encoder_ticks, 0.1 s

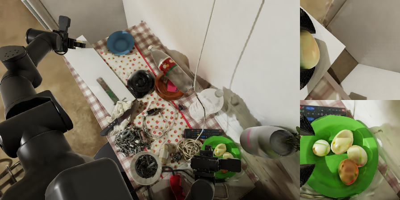R joints -5 -13 20 -105 -85 28 -82, 423 -149 97, 36 -10 -93, -60 -78 -15, 52. L joints 13 60 5 -42 73 30 -7, 197 797 29, 34 33 -88, 70 -72 -1, 58. Camera 194 23 1063, 15 22 -96, 82 -57 0
1994,1896,2280,849,1080,2361,1116,52,2196,2728,2103,1570,2877,2389,1971,58

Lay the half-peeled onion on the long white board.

1994,1896,2280,849,1080,2361,1116,51,2195,2725,2102,1570,2877,2390,1971,18
